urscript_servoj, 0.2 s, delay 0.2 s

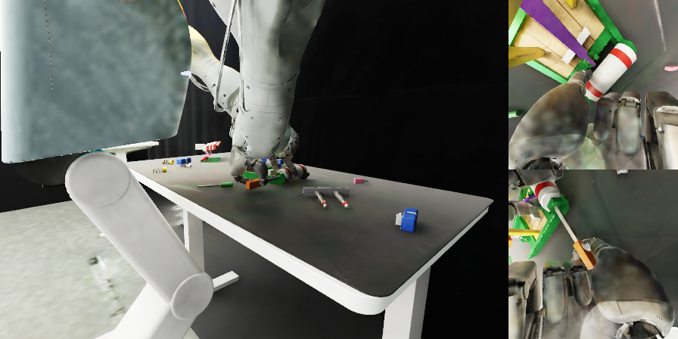R joints 33 -67 15 111 141 -19 2, 325 -147 25, 73 16 -66, 16 -98 -6, 12, tips -33 -86 198, -30 -102 197, -18 -75 101, 2 -78 93, 20 -85 82. L joints 92 5 -44 64 -133 -6 2, 462 -132 33, 50 6 -86, 10 -99 -1, 41, tips -49 76 197, -50 128 199, -21 77 100, 0 79 94, 18 86 83. Camera -139 -683 200, 63 75 -19, 77 -64 0
servoj([0.5691, -1.1709, 0.2608, 1.9458, 2.4551, -0.3373, 0.0344]) # right
rq_move(224) # right
set_thumb([-0.033, -0.086, 0.198]) # right
set_index([-0.030, -0.102, 0.197]) # right
set_middle([-0.018, -0.075, 0.101]) # right
set_ring([0.002, -0.078, 0.093]) # right
set_little([0.020, -0.085, 0.082]) # right
servoj([1.6042, 0.0863, -0.7663, 1.1180, -2.3265, -0.1098, 0.0409]) # left
rq_move(144) # left
set_thumb([-0.049, 0.076, 0.197]) # left
set_index([-0.050, 0.128, 0.199]) # left
set_middle([-0.021, 0.077, 0.100]) # left
set_ring([0.000, 0.079, 0.094]) # left
set_little([0.018, 0.086, 0.083]) # left

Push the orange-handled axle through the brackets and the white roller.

servoj([0.4883, -1.1529, 0.3546, 1.9501, 2.4584, -0.3214, 0.0660]) # right
rq_move(255) # right
set_ring([0.002, -0.078, 0.094]) # right
servoj([1.6041, 0.0866, -0.7663, 1.1180, -2.3266, -0.1108, 0.0408]) # left
rq_move(255) # left
